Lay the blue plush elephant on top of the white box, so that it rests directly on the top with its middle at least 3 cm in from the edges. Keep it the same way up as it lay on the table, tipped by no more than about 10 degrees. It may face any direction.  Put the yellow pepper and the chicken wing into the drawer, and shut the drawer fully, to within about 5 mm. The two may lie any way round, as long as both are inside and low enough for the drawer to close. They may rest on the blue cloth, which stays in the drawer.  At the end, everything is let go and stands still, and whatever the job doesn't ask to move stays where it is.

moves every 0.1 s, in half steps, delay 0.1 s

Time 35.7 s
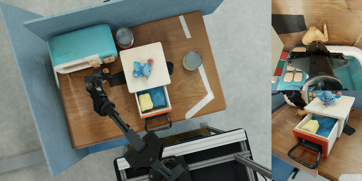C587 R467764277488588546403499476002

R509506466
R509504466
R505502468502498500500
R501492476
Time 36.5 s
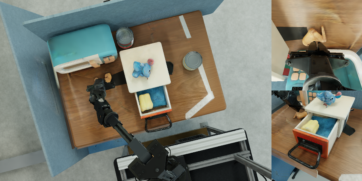C587 R469761269488588547403500477002

R502482506500502500500
R502492502
R498496502
R498496502
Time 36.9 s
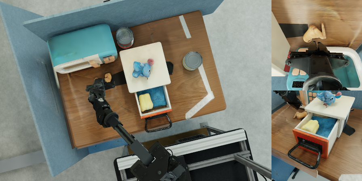C587 R469759269489588546403500477002

R500498502
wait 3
R497500514494508504535
R491504524488516507535
R509512524474532503523
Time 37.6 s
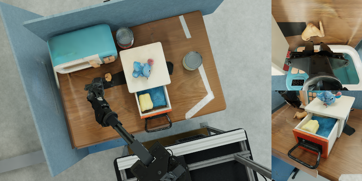C587 R467757271487588545402496479024

R529524517460546498505
R535520513460548496500
R530518511466546495500
R524516507476532495500
